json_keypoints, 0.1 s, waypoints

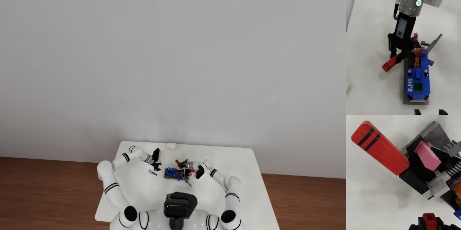R 440 -21 99, 33 50 -80, -70 70 14, 20. L 372 148 210, 9 -35 -93, -99 4 -12, 35. Camera -51 22 1338, 66 3 -75, 4 -100 0
{"right": {"points": [400.6, -81.1, 194.9, 454.3, -35.5, 95.8, 426.4, -7.5, 101.5]}, "left": {"points": [360.9, 189.6, 322.0, 344.8, 149.2, 206.7, 399.7, 146.9, 213.2]}}

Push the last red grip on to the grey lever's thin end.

{"right": {"points": [390.7, -76.2, 206.2, 431.9, -7.8, 116.0, 415.1, 2.8, 118.7]}, "left": {"points": [360.9, 188.9, 322.2, 344.6, 149.0, 206.8, 400.4, 147.0, 213.3]}}
